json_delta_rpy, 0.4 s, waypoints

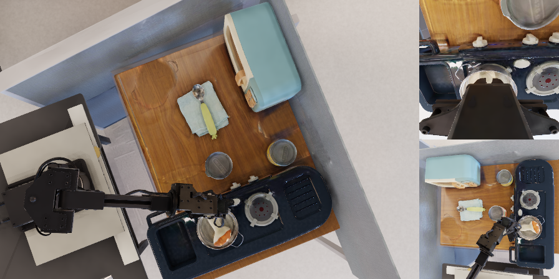R 306 -174 118, -2 -18 -98, 100 -4 -1, 10. Camera 329 -81 1008, 3 7 -100, 94 -35 1

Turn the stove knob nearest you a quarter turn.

{"arm": {"position": {"x": 7.3, "y": 40.8, "z": -50.4}, "rotation": {"roll": 4.7, "pitch": -0.5, "yaw": -2.1}, "grip": 0.17}}
